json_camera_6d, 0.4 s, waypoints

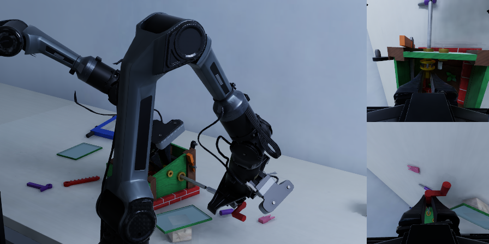R 106 159 1190, -6 57 82, -69 56 -45, 15. L -44 104 1358, 41 81 42, -68 58 -45, 17. Camera 577, 0 -95 -31
{"right": {"position": [0.106, 0.159, 1.190], "rotation": [0.718, 0.593, -0.364, -0.693, 0.565, -0.448], "gripper": 0.015}, "left": {"position": [-0.044, 0.104, 1.358], "rotation": [0.608, 0.106, -0.787, -0.681, 0.579, -0.449], "gripper": 0.017}}

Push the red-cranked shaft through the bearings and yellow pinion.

{"right": {"position": [0.100, 0.156, 1.197], "rotation": [0.718, 0.593, -0.365, -0.694, 0.566, -0.445], "gripper": 0.000}, "left": {"position": [-0.045, 0.104, 1.357], "rotation": [0.609, 0.105, -0.786, -0.681, 0.579, -0.449], "gripper": 0.000}}
